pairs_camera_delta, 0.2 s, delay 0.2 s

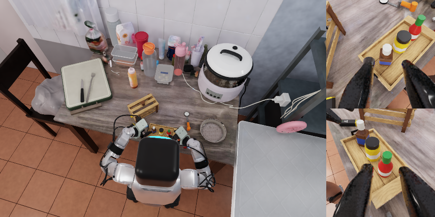R 58 150 1172, -64 -31 71, 70 -60 38, 32. L -84 123 1178, 66 -8 75, 54 74 -40, 35. Camera 1191, 2 -51 -86

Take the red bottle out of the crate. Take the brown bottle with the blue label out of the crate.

R: position x=+0 y=+0 z=+0 rotation rx=-0.1 ry=+0.1 rz=+0.0 grip=-1 | L: position x=-3 y=-1 z=+1 rotation rx=-0.1 ry=-0.1 rz=-0.5 grip=+1
